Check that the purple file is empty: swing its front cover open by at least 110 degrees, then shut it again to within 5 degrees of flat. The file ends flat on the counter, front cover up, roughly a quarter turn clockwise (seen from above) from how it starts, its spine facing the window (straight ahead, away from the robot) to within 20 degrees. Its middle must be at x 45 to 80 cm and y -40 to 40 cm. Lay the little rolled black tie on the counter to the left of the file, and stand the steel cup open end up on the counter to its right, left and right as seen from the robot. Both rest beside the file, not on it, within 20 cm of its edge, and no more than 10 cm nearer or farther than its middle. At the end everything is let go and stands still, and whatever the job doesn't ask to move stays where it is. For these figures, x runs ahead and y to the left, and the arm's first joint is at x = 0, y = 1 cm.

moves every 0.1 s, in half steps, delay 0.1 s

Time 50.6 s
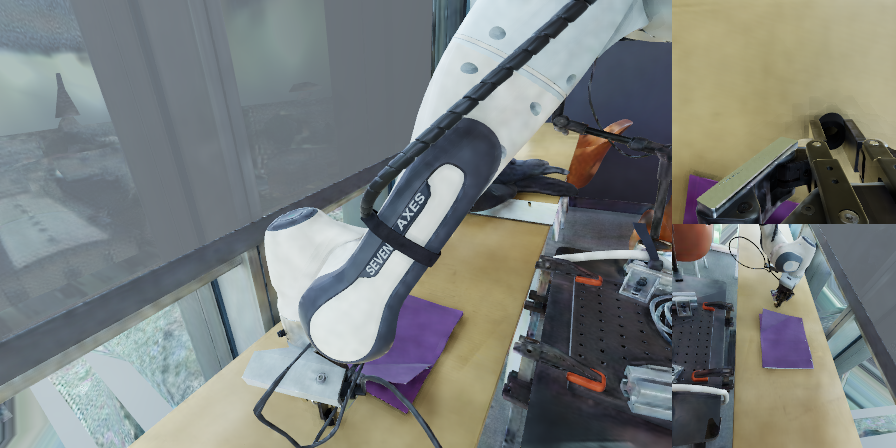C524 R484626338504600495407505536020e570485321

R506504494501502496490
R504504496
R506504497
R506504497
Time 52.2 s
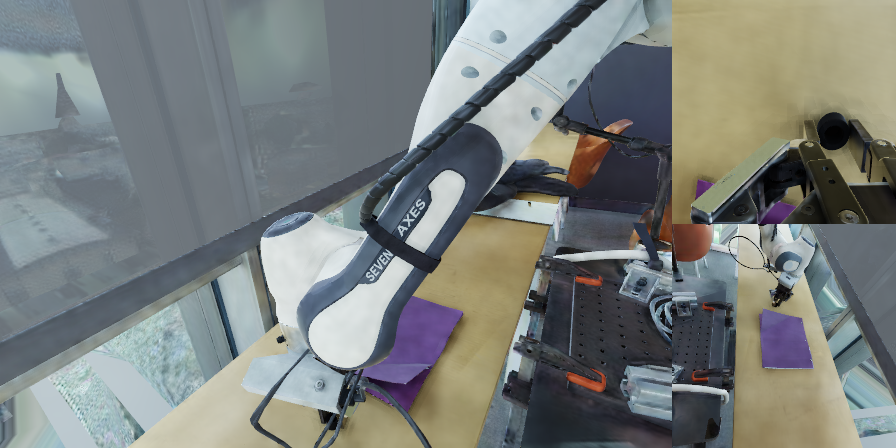C524 R485627337507600495407508537033e570486321

R494494506501500501506
R493492504
R494492503
R493492501
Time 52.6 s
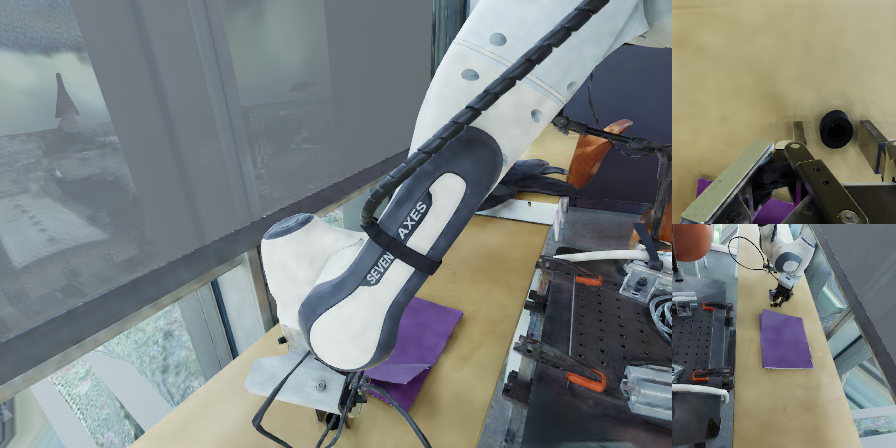C524 R486627338507600496407508537044e569486321

R493492499
R493492499
R493492499
R496494499
R503462500499500501534
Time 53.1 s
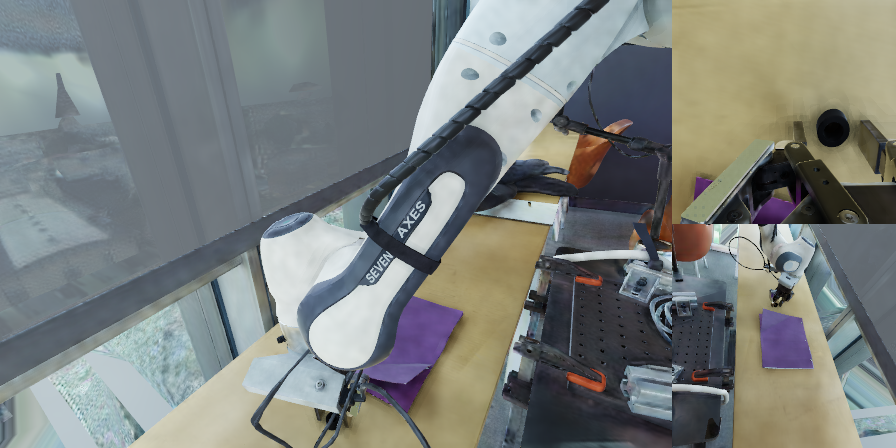C524 R485627338507600496407507537044e570485320

R511430503499500501534
R537394508499502499531
R567370513500502497521
R603366518500502492511
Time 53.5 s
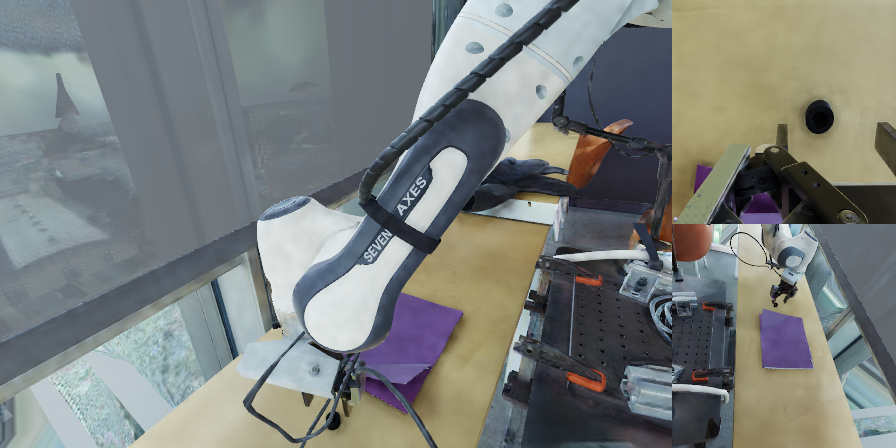C524 R484619339504600497407505538071e571480320

R633368519500502489500
R617406510499500490500
R629418510499500490500
R639424514499498490500
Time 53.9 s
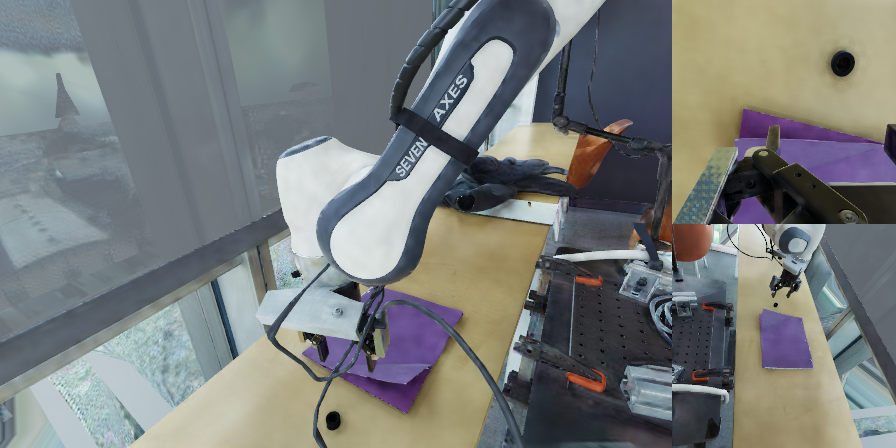C524 R495603344506600498409507540077e579463320

R639430517500498492500
R633434517499498493500
R622438514500496494500
R593452505
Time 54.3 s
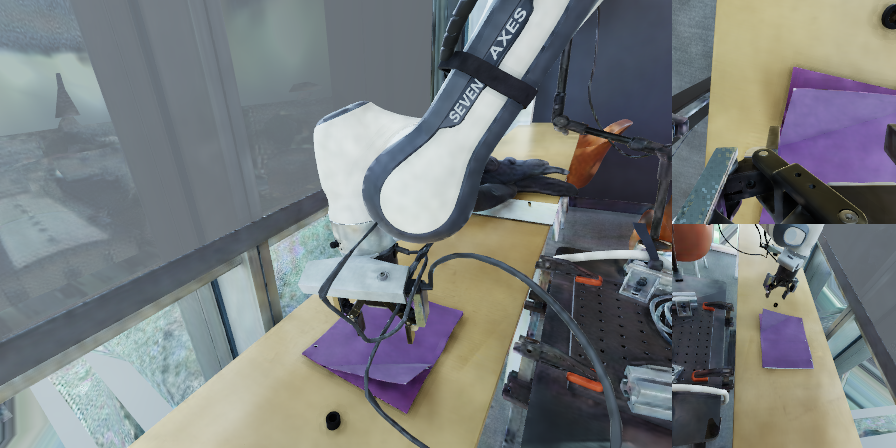C524 R511595348511599499410511542077e587451320

R588458505
R589460507499496499500
R599458514500496497500
R581464510
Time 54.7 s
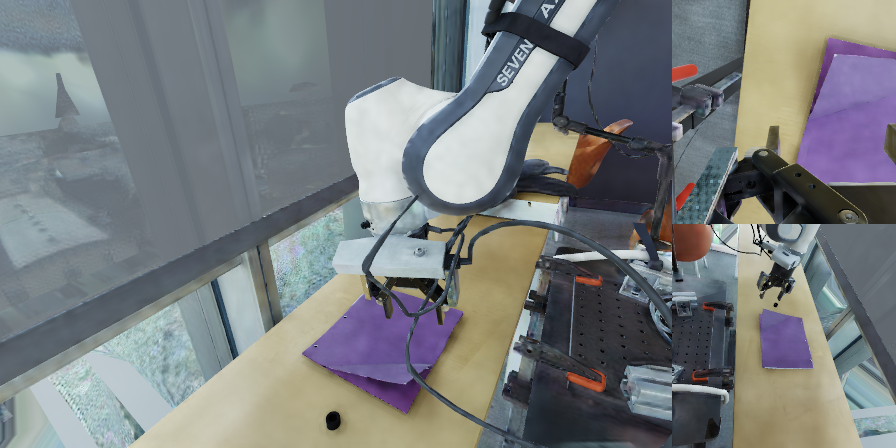C524 R523590351514599500410513543077e594444321

R583462510
R586462510500494500500
R596460514501494499500
R578466510
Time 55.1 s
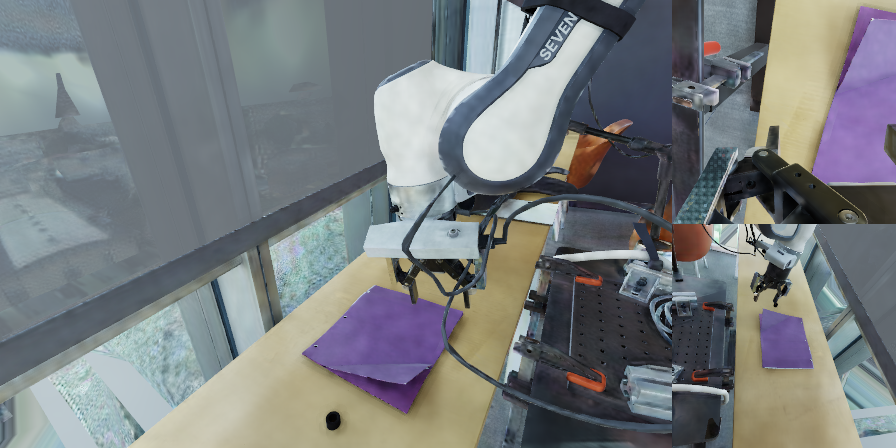C524 R534586354516599501411514543077e601438321

R579464508500496500500
R582464508500498500500
R593464511501498499500
R575468507
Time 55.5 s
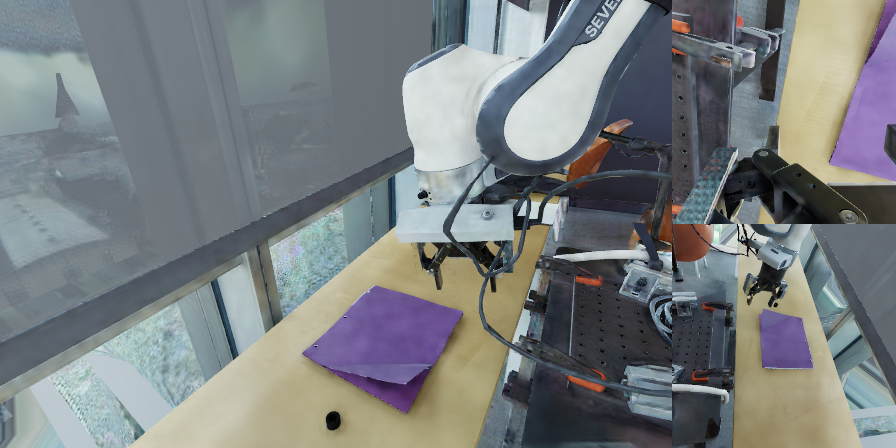C524 R545582357518598503411515543077e609434321

R578468507501498499500
R582466508501500499500
R593466511503500497500
R578470507
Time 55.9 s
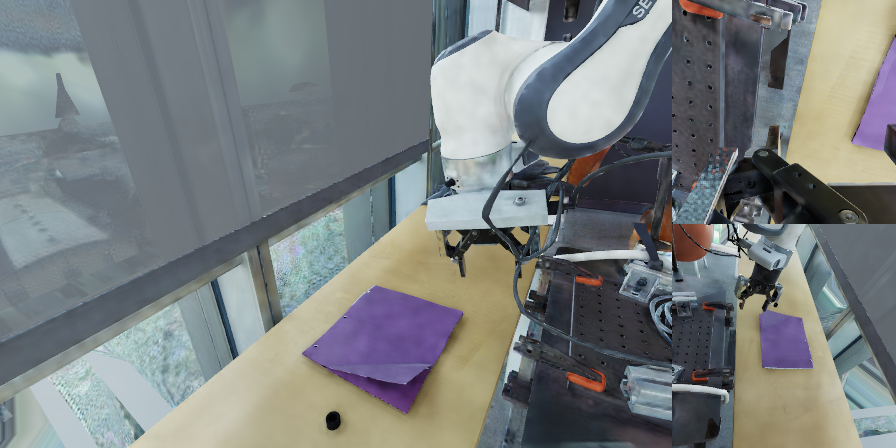C524 R556579361520598505411516543077e616430322

R581468507501500499500
R586468510500500497500
R596466514501502496500
R579470511
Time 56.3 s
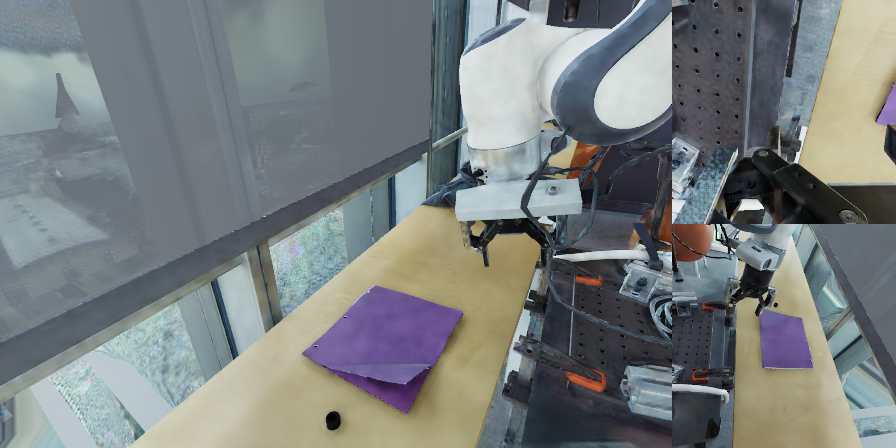C524 R567577363523597507412517544077e624427323

R582470511500502497500
R588470514501502496500
R599470517503502494500
R581474512
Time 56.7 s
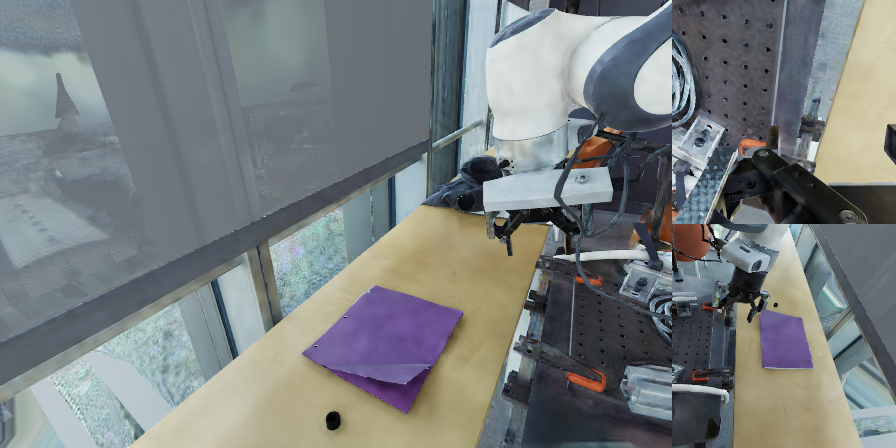C524 R578574367525596509413519545077e633425323

R582474511501500499500
R586476512503500497500
R599476517504502496500
R579480511
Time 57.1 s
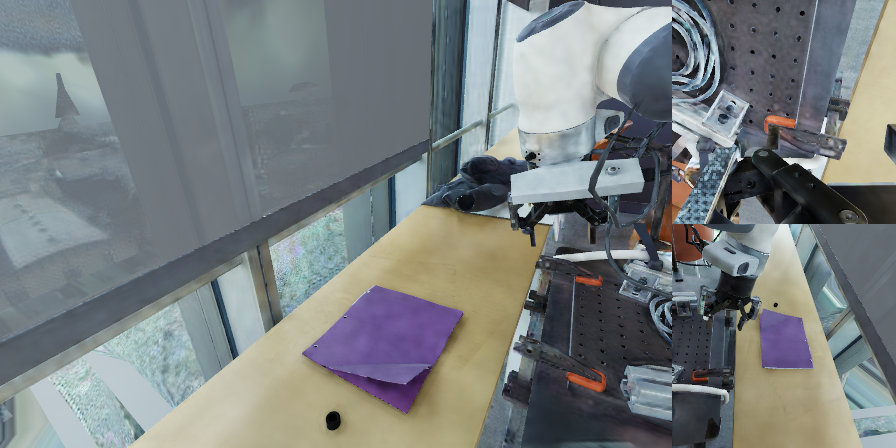C524 R590573370528595511413520546077e642424323

R581482512503502497500
R585486514504502496500
R598490518504502493500
R579490514
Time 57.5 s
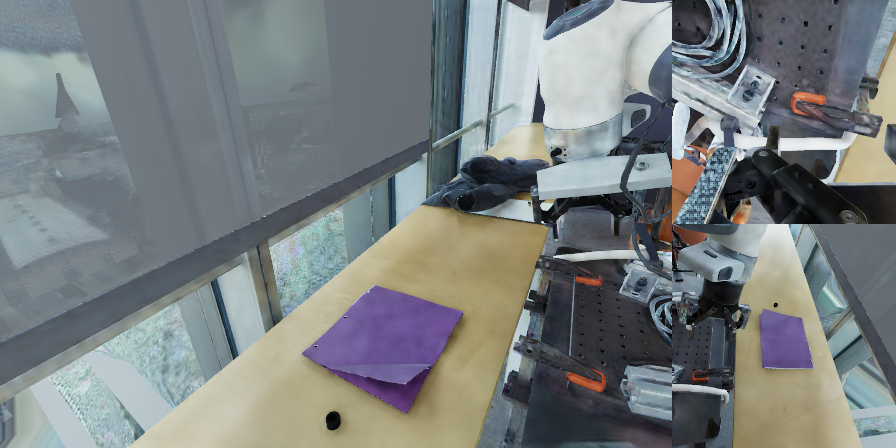C524 R601572373531594513414521547077e649423322

R579494514504502496500
R585498517504500496500
R596502520506500494500
R578500512
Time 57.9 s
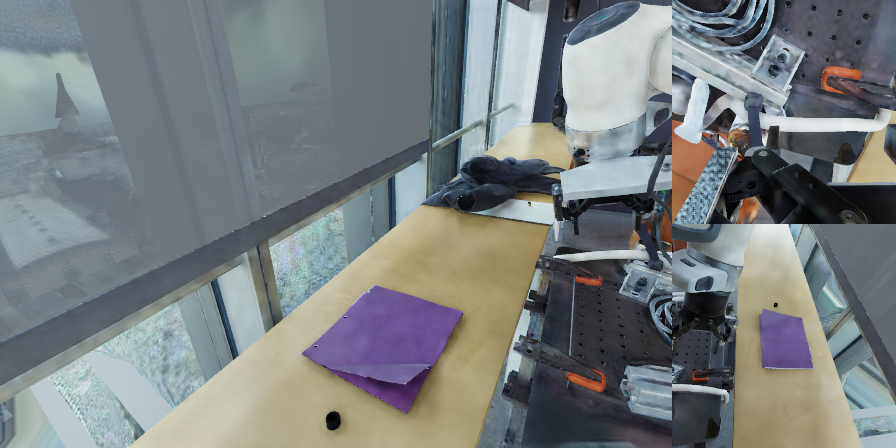C524 R613572376534593516415523548077e654423321

R576504514503502497500
R576508517506502497500
R582514520507502496500
R568514514
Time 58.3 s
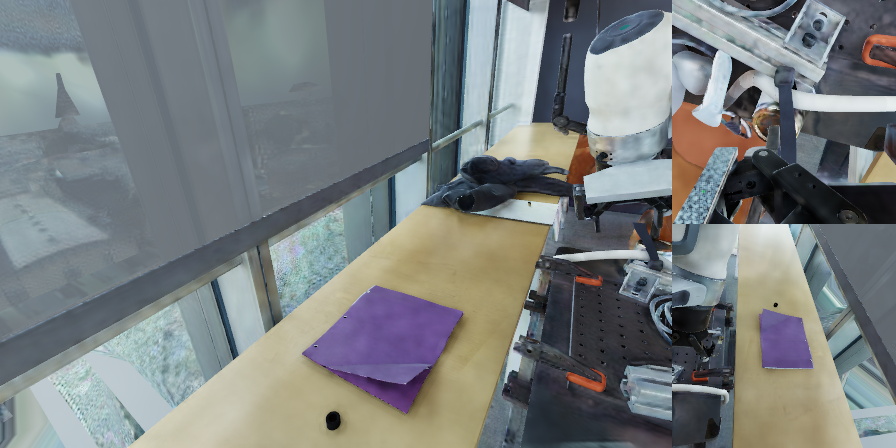C524 R625574380538591518417525549077e657423320

R558518510
R550520510
R544522510
R540522508
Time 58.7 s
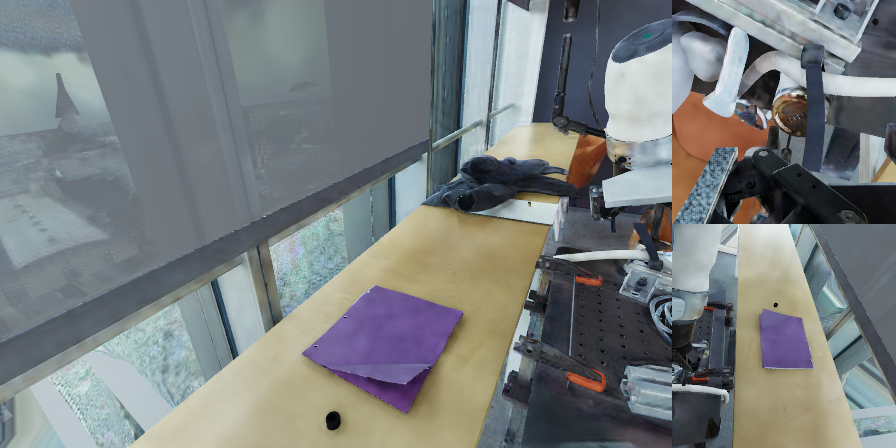C524 R633576382539590520417525550077e658424320

R534520508
R530518507
R525516506
R524514507500500500500
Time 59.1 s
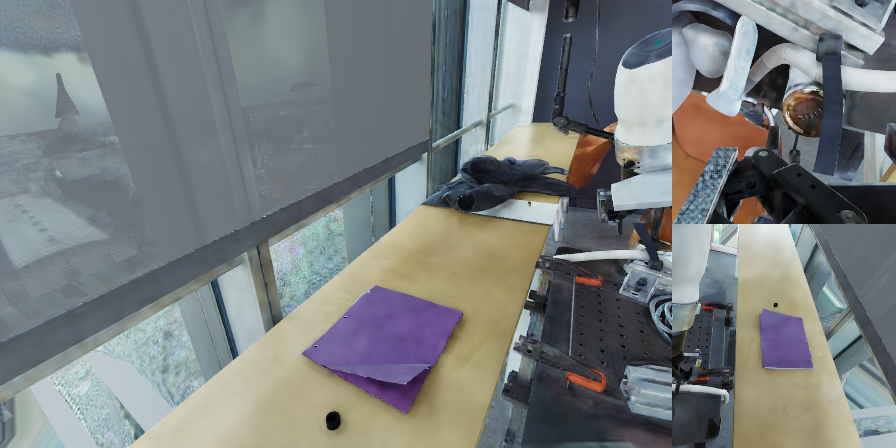C524 R638578383539590520417525550077e657424321

R523514508
R523514508
R518510507
R514508506
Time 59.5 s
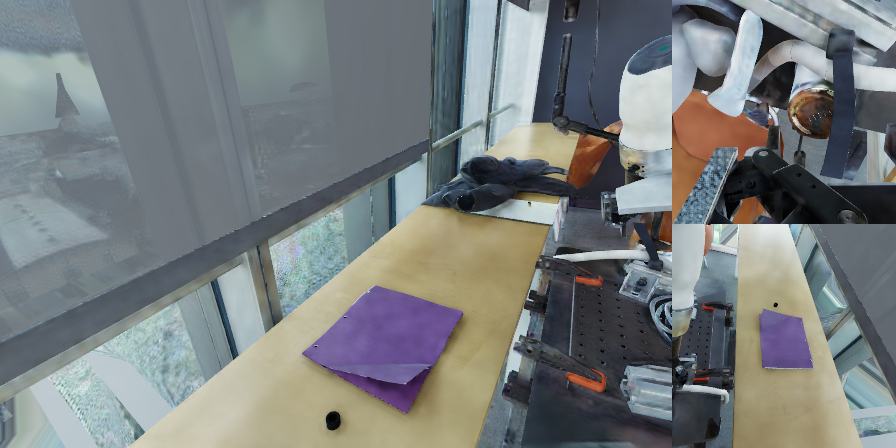C524 R640580383539590521417525550077e656424322

R510504507
R507502507
R507502507
R507502507
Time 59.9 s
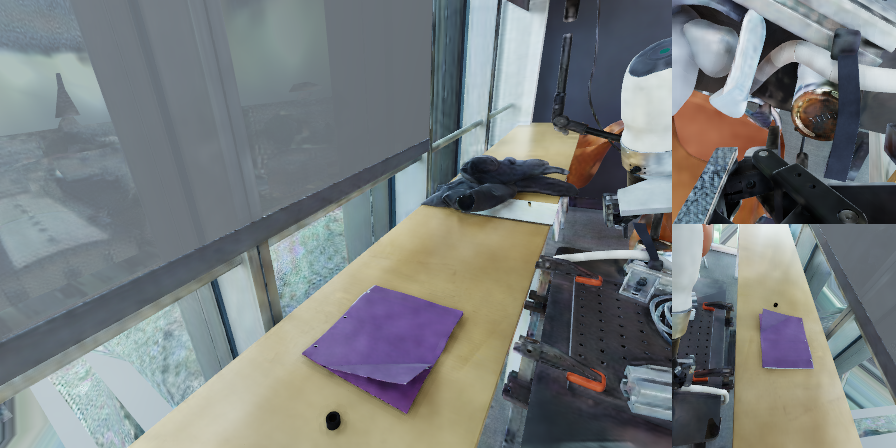C524 R641580383539590520417525551077e655424323

R507502507
R506502506
R503500503
hold
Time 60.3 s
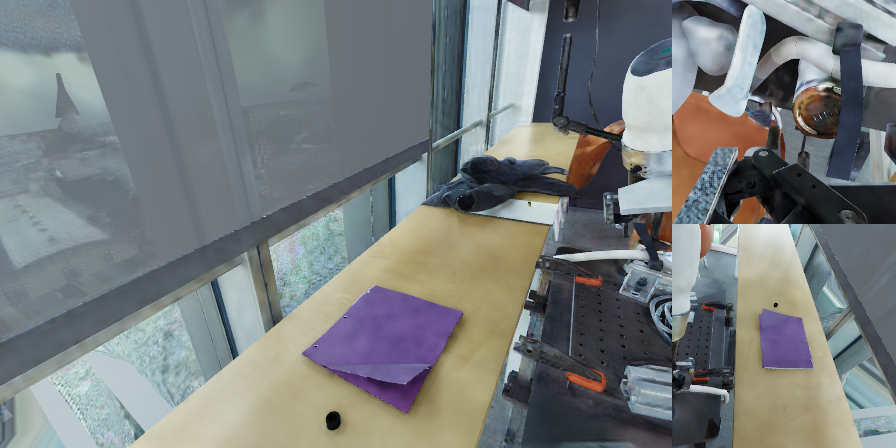C524 R642581384539590520418524551077e655424323

hold
hold
hold
R503516503503502500500
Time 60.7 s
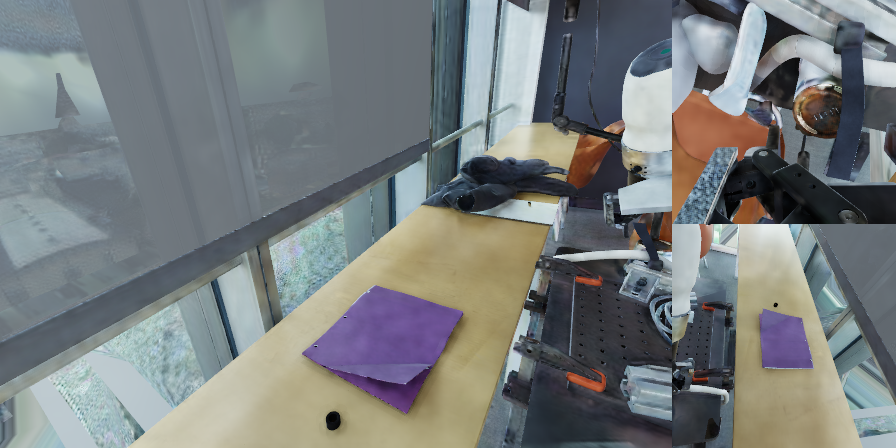C524 R642581384539590520417524551077e654424324

R507528504507504499500
R511532506508506500500
R510536504508506497500
R507536504507508499500
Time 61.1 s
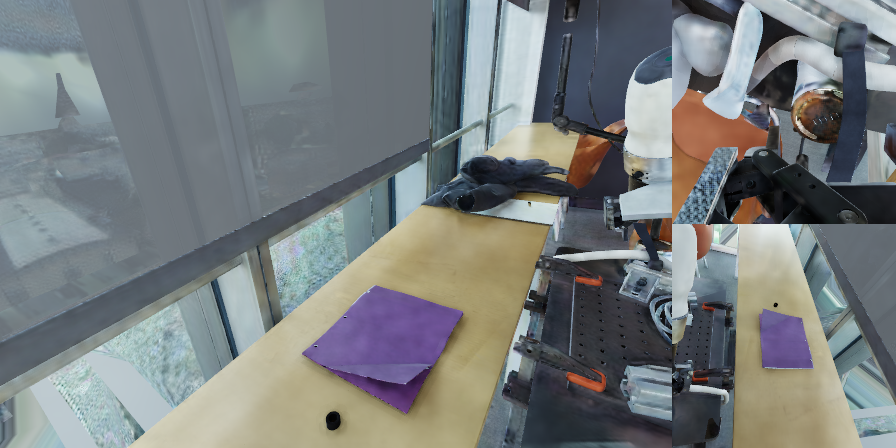C524 R642583384538590522417523551077e651424327

R506532506508508500500
R503528506508508500500
R503524506507506499500
R501524504504506499500
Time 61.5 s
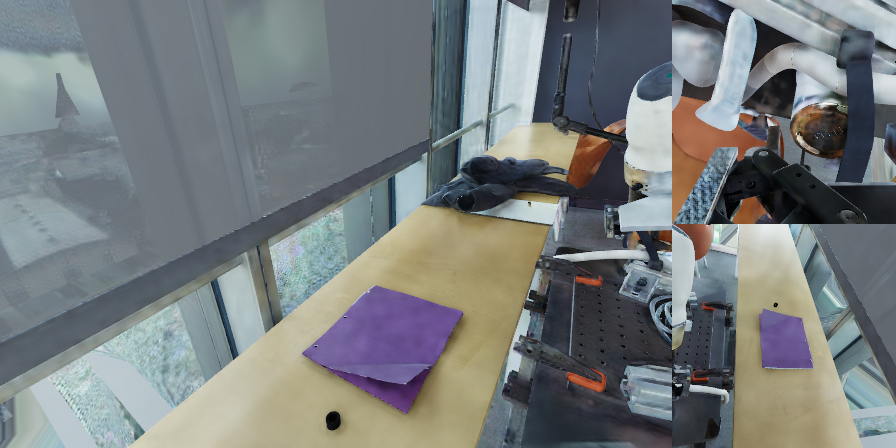C524 R644587385539589524418522553077e644425332

R499522504
R496520504
R494514503
R493508501
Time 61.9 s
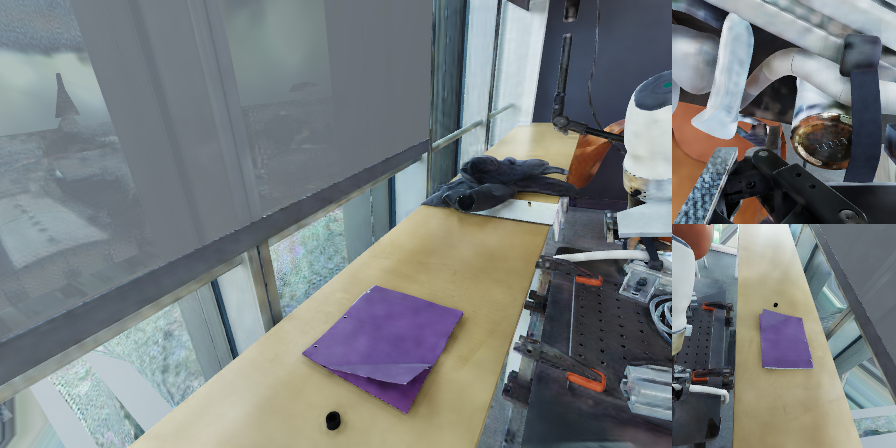C524 R644590385540589524419522554077e640427336

R492504503
R490502501
R490502501
R492502500
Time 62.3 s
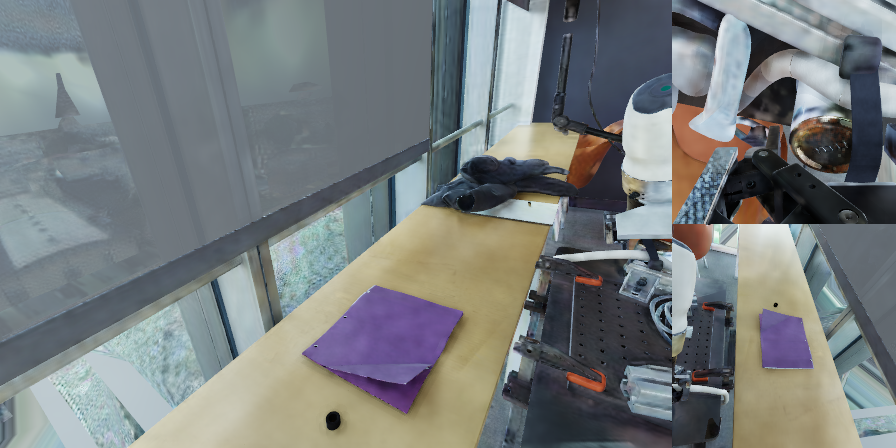C524 R644591385540589524419522554077e639427337

R494502500
hold
hold
hold
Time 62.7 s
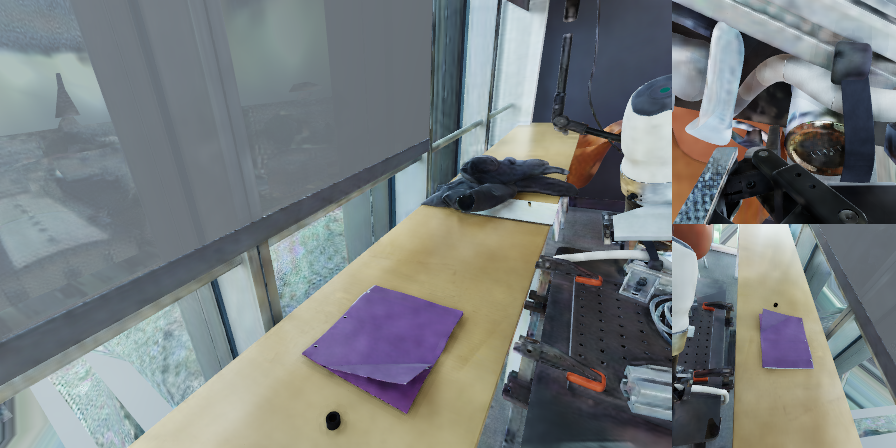C524 R643591385540588524419521555077e638427337

hold
hold
hold
R501494501501500501490
R501490501501500501490
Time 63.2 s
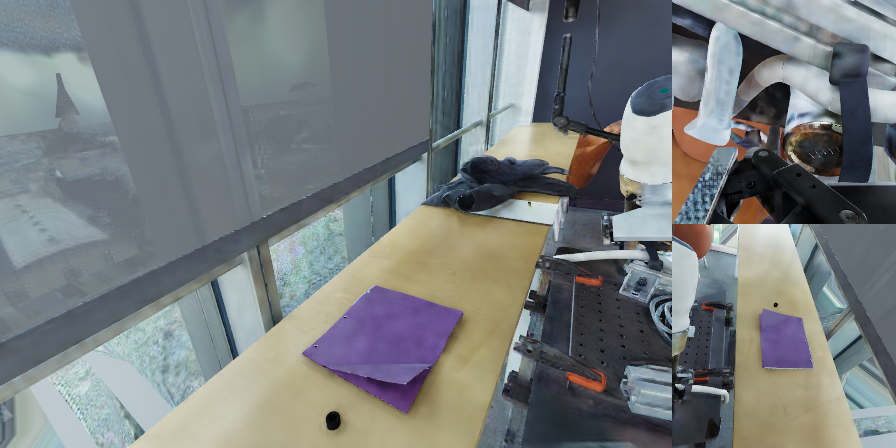C524 R643591385540588525419521555077e637428337

R501490501501500501460
R499490501501500501460
R497490503501500501460
R497490503501500501460
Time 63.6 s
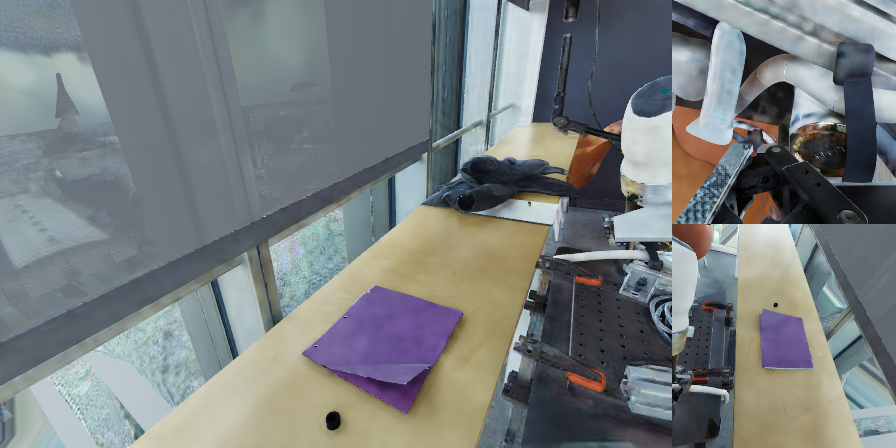C524 R644591385540588525419522555064e637427337

R497490503501500501460
R497490503501500501460
R497490503
R497490503
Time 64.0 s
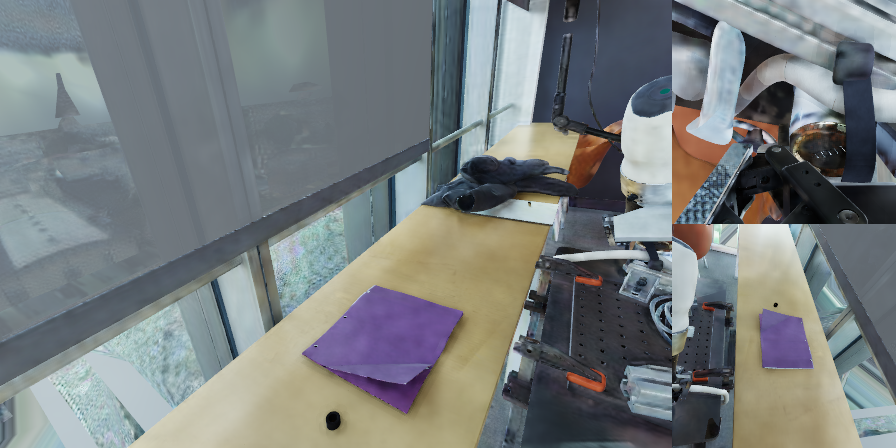C524 R644591385540588525419521555064e638427337

R499492501
R499494501
R497496514
R496498524
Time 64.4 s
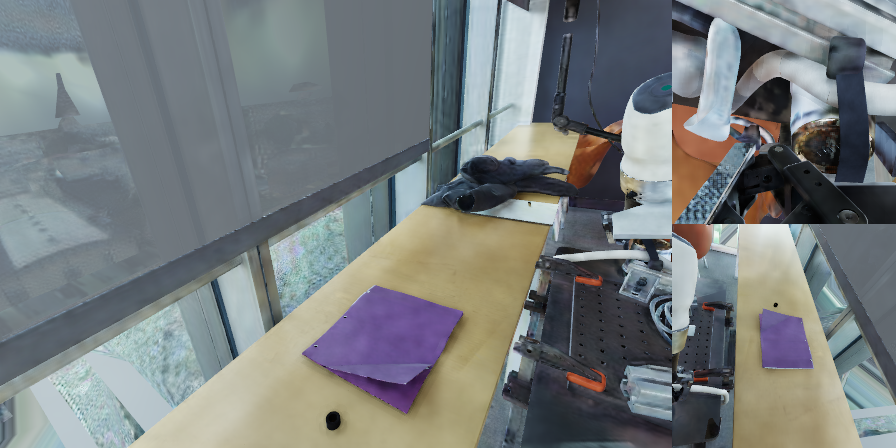C524 R643590386540588526419520555062e639427336

R494500525
R493500533
R492500540
R490502544
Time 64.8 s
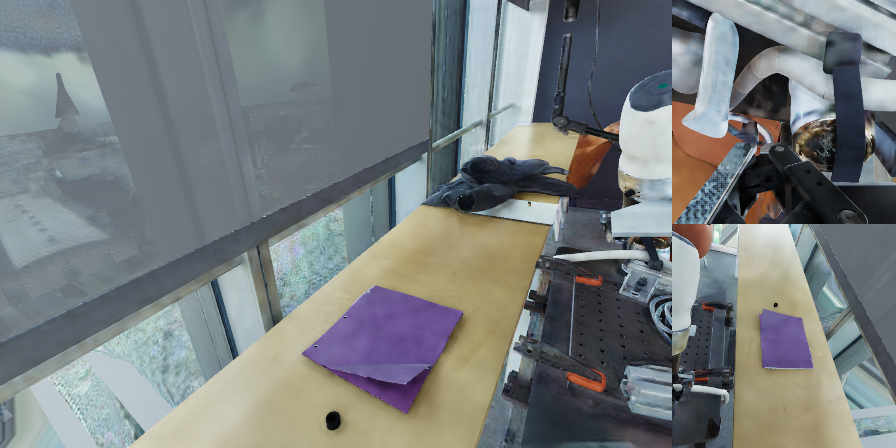C524 R643590387540588525419521555060e639427336

R489504542
R493510530497500500460
R497516517496500499460
R497520511493500499460
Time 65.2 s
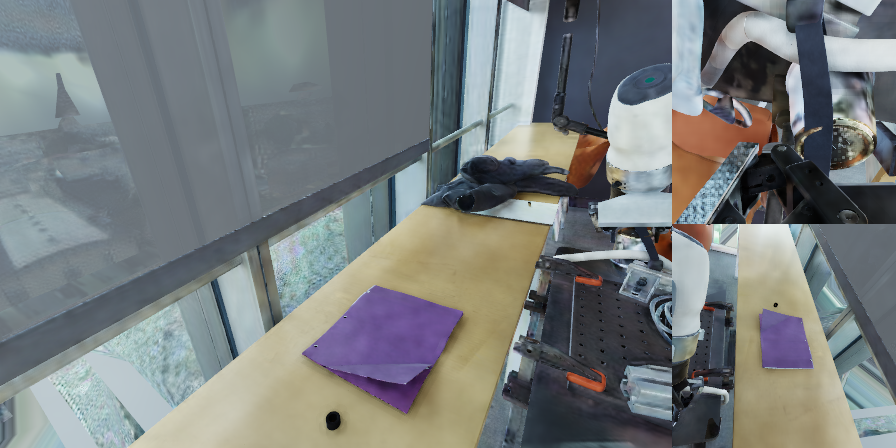C524 R641587393539588528419519555059e639427336

R497522508493502499490
R499522504493502499490
R500522500493502499490
R500522497493500499490
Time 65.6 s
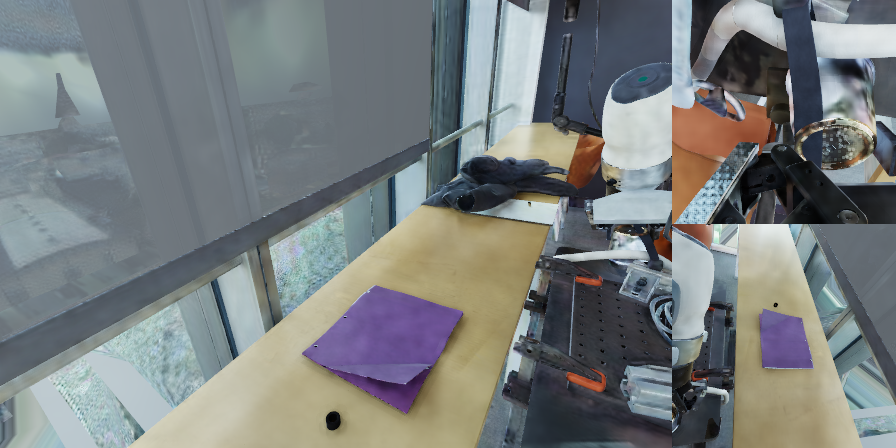C524 R641587395539588528419519555059e639427336

R500522494493500499490
R500522494493500499490
R500522494494500500490
R500520497
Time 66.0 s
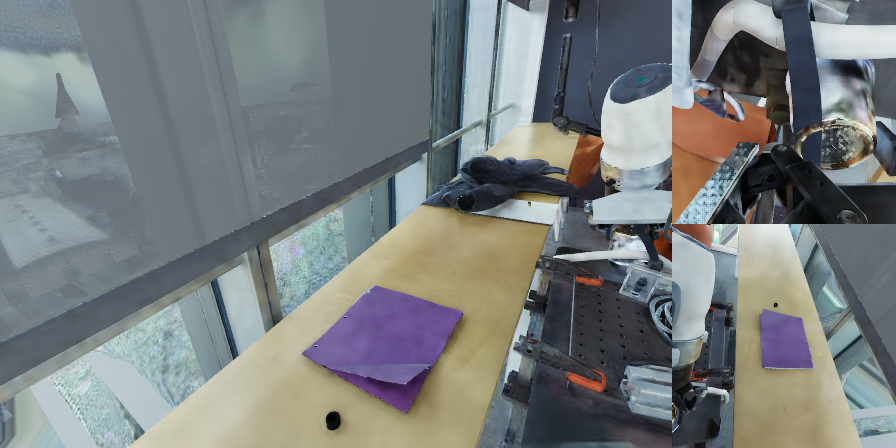C524 R640588395539588527419519555059e638427337

R501516499
R503510500
R501506499
R501506496
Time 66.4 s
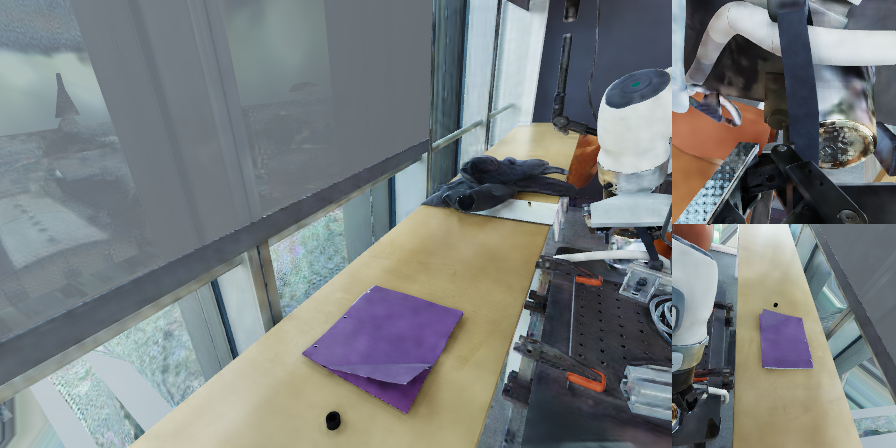C524 R640589395539588526419520554059e636428339

R501504493
R501504493
R501504493
R501504493
R501504493
R501504493
R501504493
R501504493
R500504494509502506490
R500504497518502510490
R500504497517500508521
R500504494511500508521
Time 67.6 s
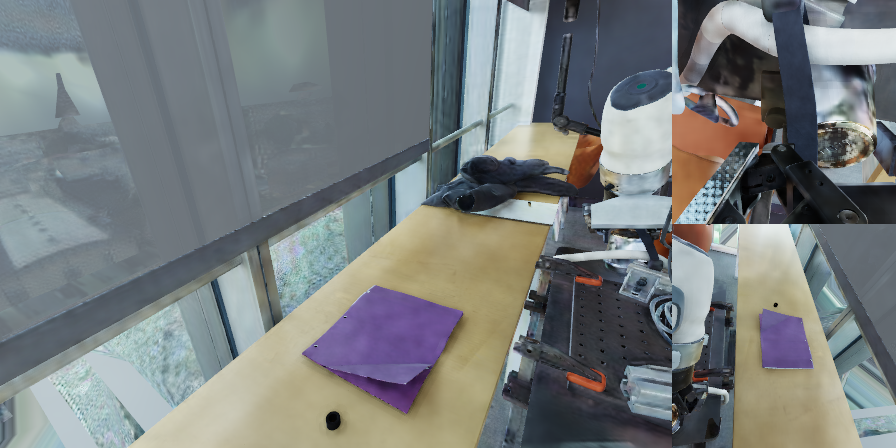C524 R640589396538587530418517555059e635428339

R500504492506502506521
R501500496504500504515
R501496499504500501505
R500494503
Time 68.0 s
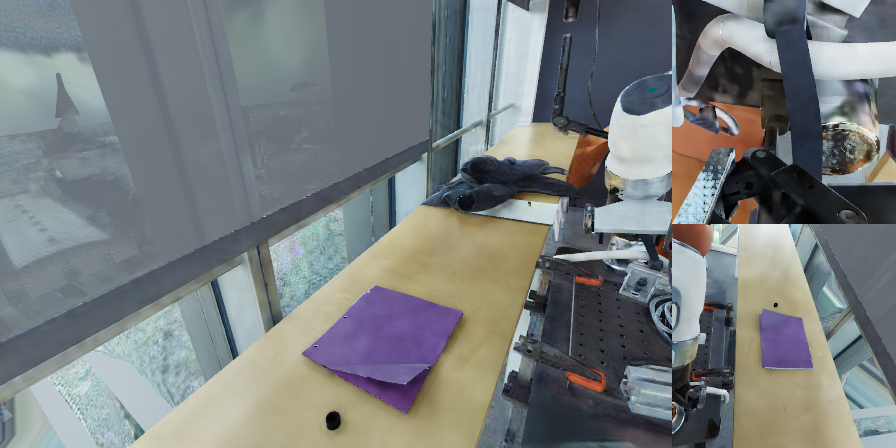C524 R640591395537588531418514556080e635429340

R500492503
R500492503
R501492501
R501494501
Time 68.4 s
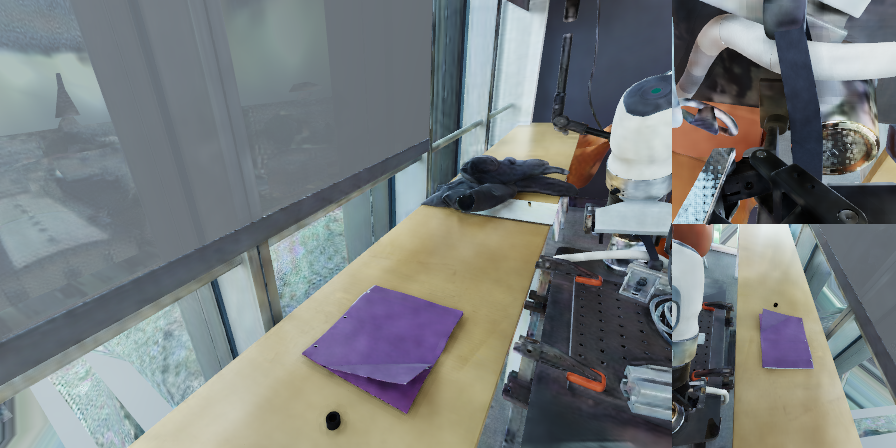C524 R640591395536587532418513556079e635429340

R501494501
R503494500
R497468494
R494442489
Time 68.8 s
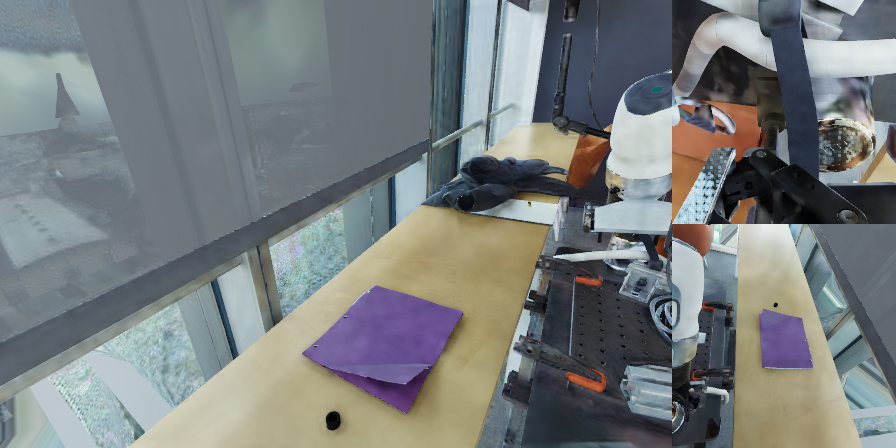C524 R640590395536587533418512556079e636428339

R493436484489492497500
R487438479477484494500
R489448477469476492500
R490460476462472487500
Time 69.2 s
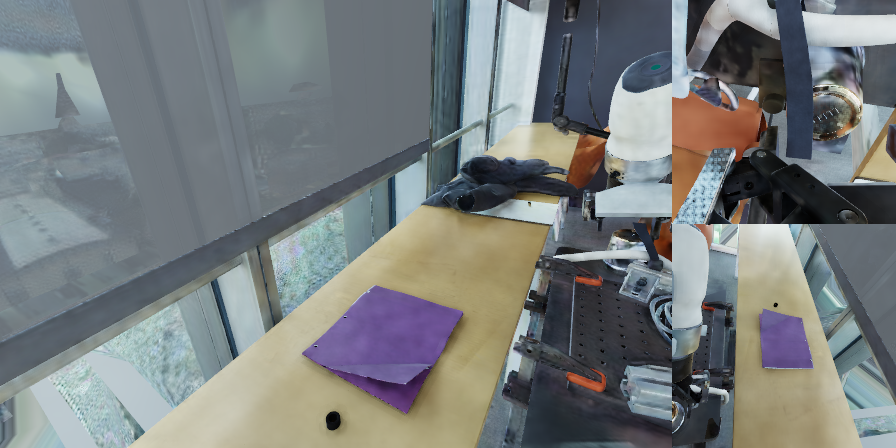C524 R638582396536588531416516552079e645425331

R487468479458470486500
R483474480455468486500
R476480485455466486500
R472484492455466486500
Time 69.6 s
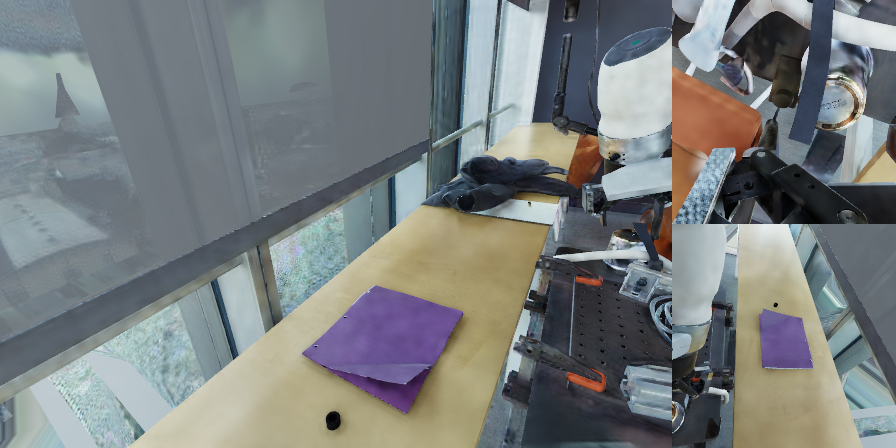C524 R637577393537591519411529535079e651424326

R469488497453468485500
R466490503453468485500
R466498509452470483500
R468504513452470483500
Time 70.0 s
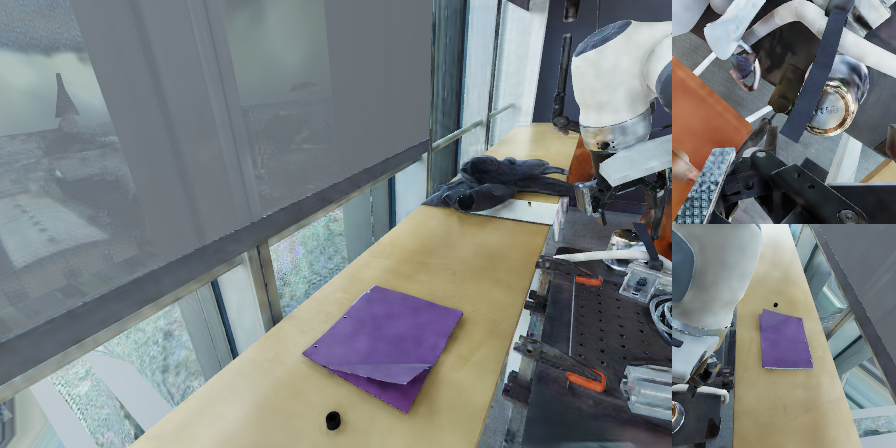C524 R634574392540592505409539514079e650424326

R469510517452470483500
R469514520452470483500
R469518523450470485500
R470520524449470486500
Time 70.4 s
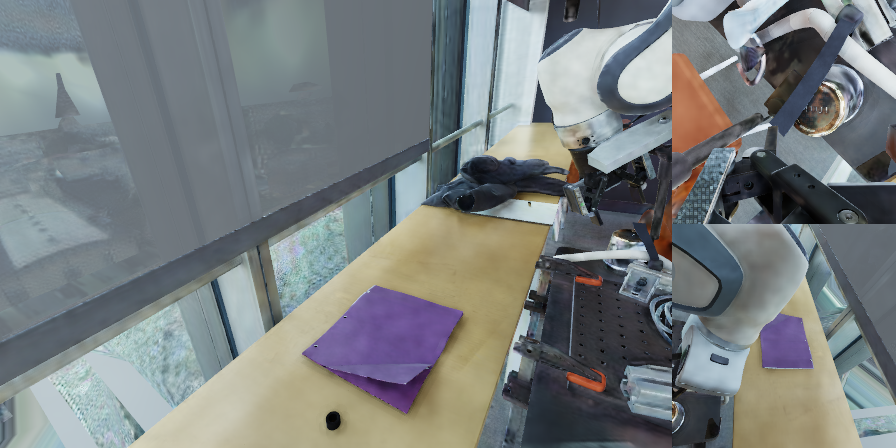C524 R631574393545589491411544491079e640425331

R470524524449472486500
R472528523448472487500
R476534521449472489500
R480538520448474490500
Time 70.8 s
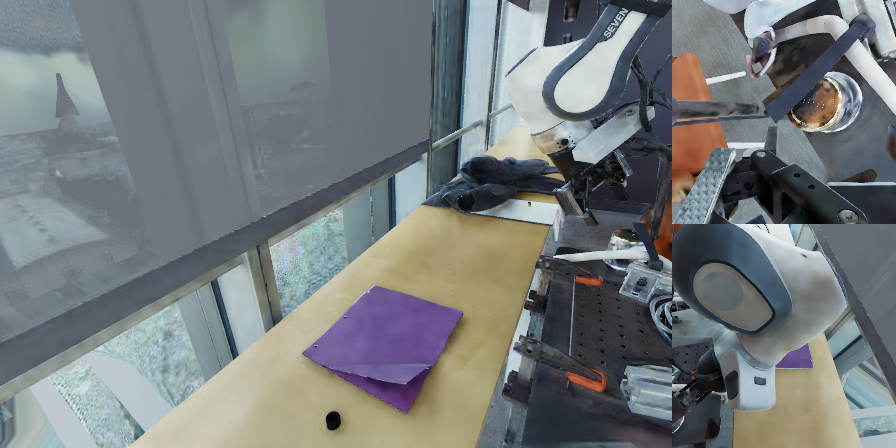C524 R629574396552583478416544468079e628430338

R486542517448474493500
R489542514446476495500
R492544511446476495500
R490544507445476496500
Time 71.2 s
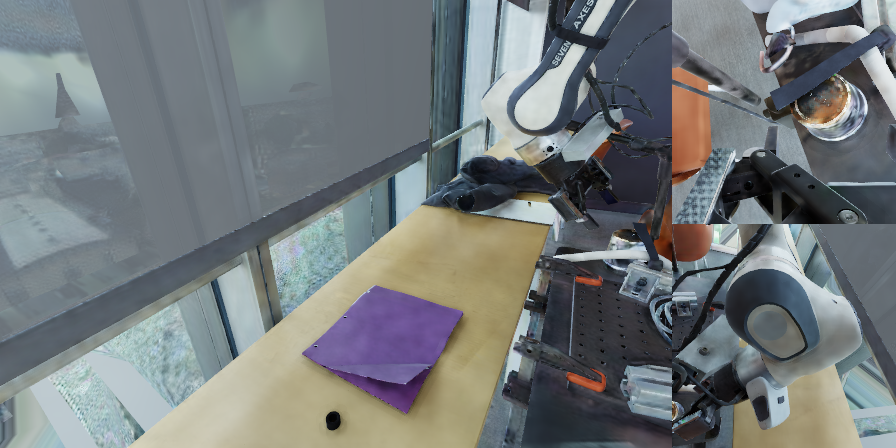C524 R630577398559574468424537447079e618436345

R489544506446476497500
R487546501445478499500
R487546499446478500500
R486546497446478500500
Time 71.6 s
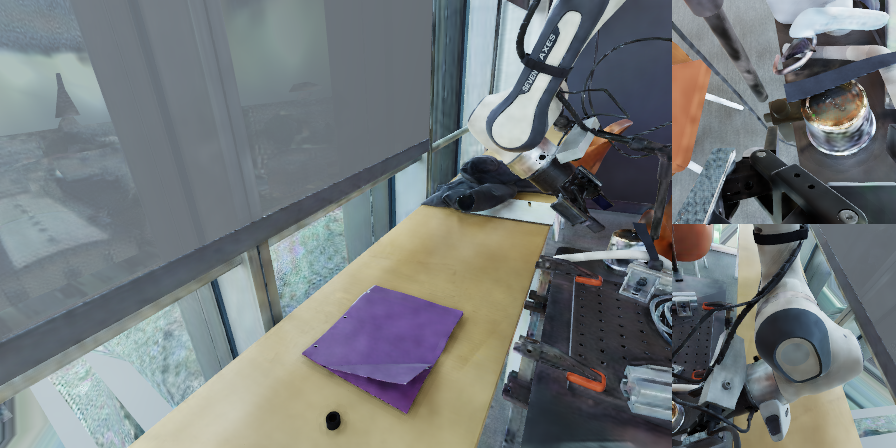C524 R632579399566563460434524429079e611444352

R483540497459486502500
R483540494467490502500
R484538490473492501500
R487536487475494503500
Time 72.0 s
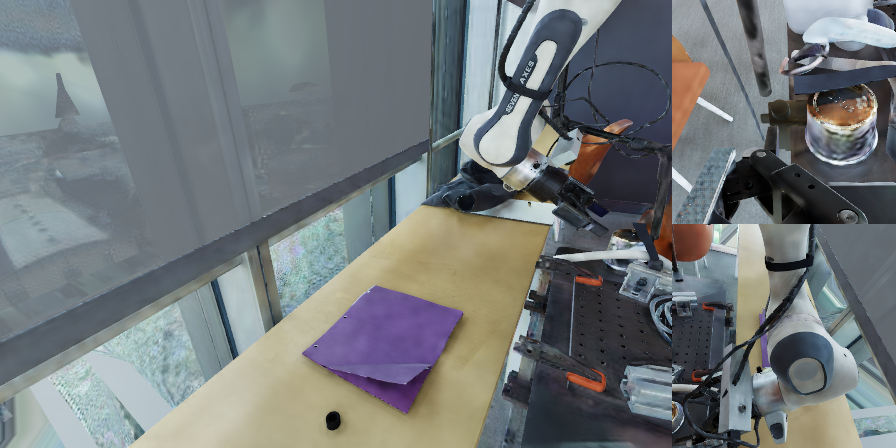C524 R633582400570555455441511420079e607451357

R489536486476494501500
R489536489477494503500
R487532490483496503500
R483528492487498501500
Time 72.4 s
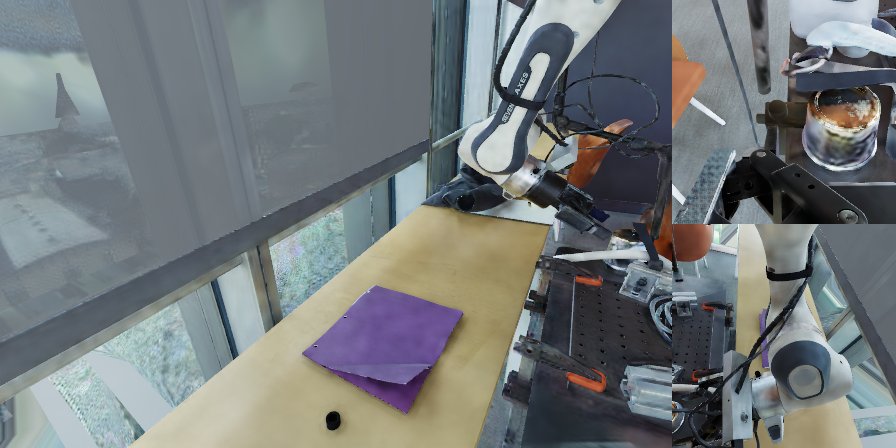C524 R634584399572552453444504418079e606454359

R483524492490498501500
R480522492492500500500
R483522492493500501500
R483522492493500501500
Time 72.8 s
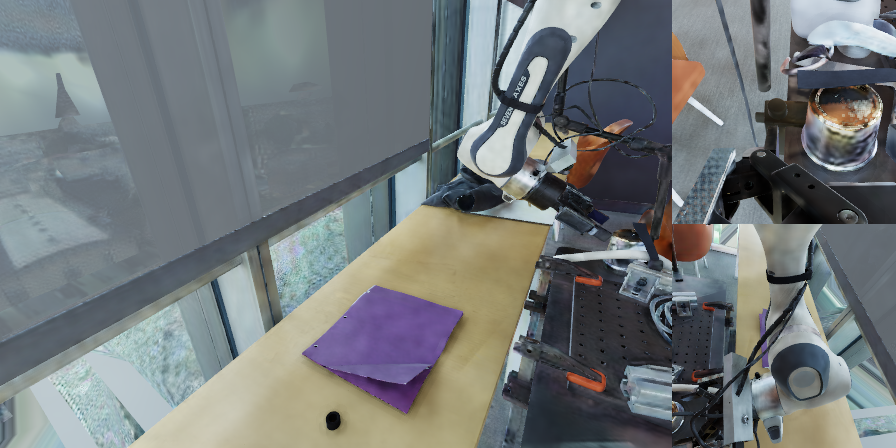C524 R634585399572551453444503417079e605455360

R486520492493500501500
R487516493
R491510494
R494504497
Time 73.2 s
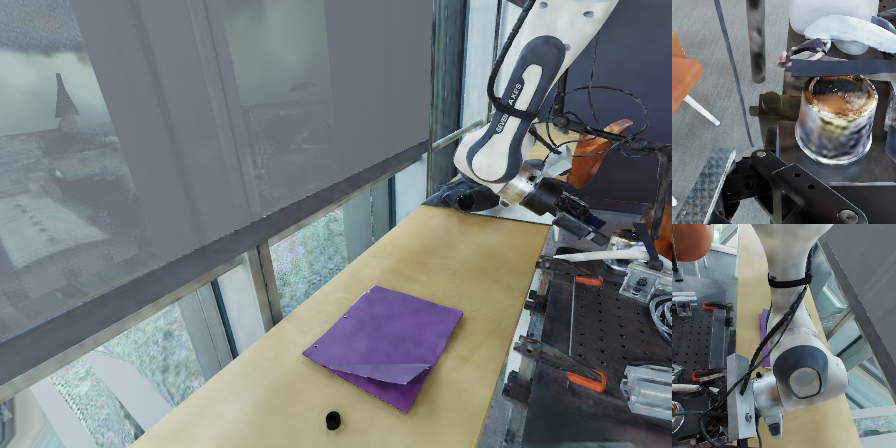C524 R633587398573549453445500416079e604457361

hold
R500496500
R500496500
R500496497
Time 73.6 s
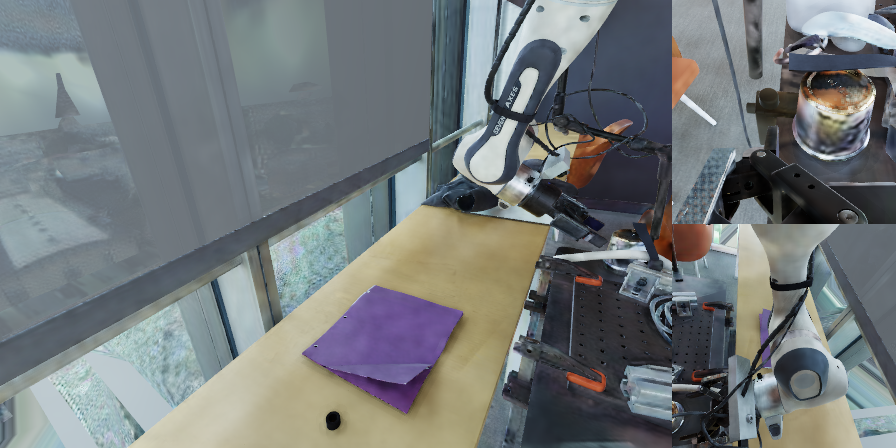C524 R632588398572549452444500417079e604458362

R500496497
R500496497
R500496497
R500496497
R500496497
R510500484501502501495
R520502474503502503495
R521504473503502503495
R525508474506502503500
